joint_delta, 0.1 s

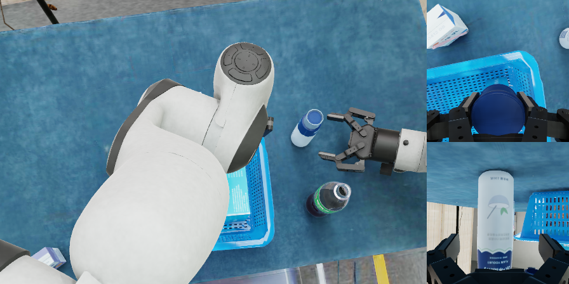R joints -47 58 11 -113 66 111 -33, 471 -326 87, 36 89 -28, -93 37 -2, 85. L joints -52 30 14 -118 -13 147 -61, 467 -111 205, 0 0 -100, -22 -98 0, 41. Camera 216 -38 1086, 26 -3 -97, -11 -99 0

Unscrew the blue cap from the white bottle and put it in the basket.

R466478474508466447524501 L566404482316523595718460
